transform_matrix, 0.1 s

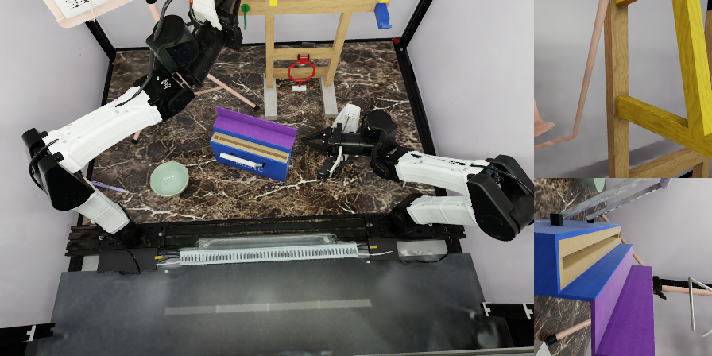R 205 -119 181, 21 97 -14, 1 14 99, 0. L 373 39 478, 84 -49 21, -50 -86 1, 0. Camera -189 -3 878, 38 -1 -92, -4 -100 -1
right matrix: -0.978 0.007 0.210 0.205 0.209 0.141 0.968 -0.119 -0.023 0.990 -0.139 0.181; gripper: 0.000
left matrix: -0.179 -0.505 0.844 0.373 0.111 -0.863 -0.493 0.039 0.978 0.006 0.210 0.478; gripper: 0.000

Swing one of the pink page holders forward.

right matrix: -0.978 0.008 0.210 0.205 0.209 0.142 0.967 -0.119 -0.022 0.990 -0.141 0.181
left matrix: -0.167 -0.511 0.843 0.403 0.102 -0.860 -0.500 0.022 0.981 0.002 0.196 0.477
